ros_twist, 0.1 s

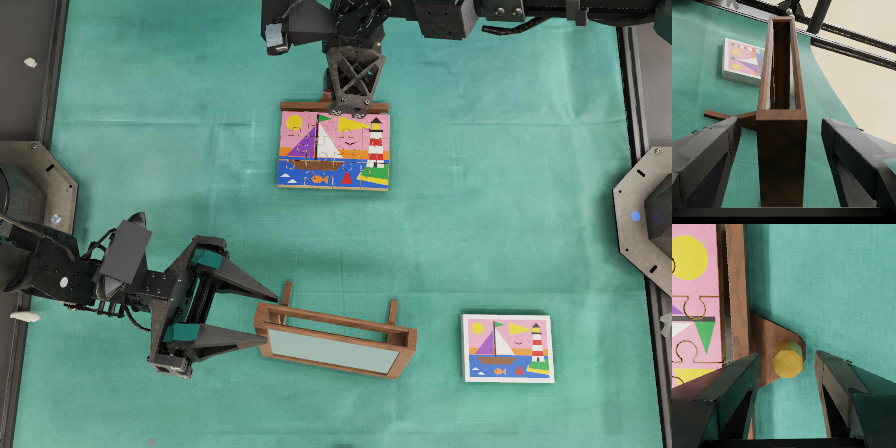R 191 17 34, 0 29 -96, 100 0 0, 28. L -130 92 112, -17 -98 0, -92 16 35, 43. Camera -133 8 664, 19 1 -98, 1 -100 0

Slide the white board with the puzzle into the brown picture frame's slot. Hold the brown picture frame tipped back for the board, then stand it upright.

right_twist: {linear: {x: 0.000, y: -0.001, z: -0.023}, angular: {x: 0.00, y: 0.00, z: 0.00}}
right_gripper: {position: 0.028}
left_twist: {linear: {x: 0.000, y: 0.000, z: 0.000}, angular: {x: 0.00, y: 0.00, z: 0.00}}
left_gripper: {position: 0.042}
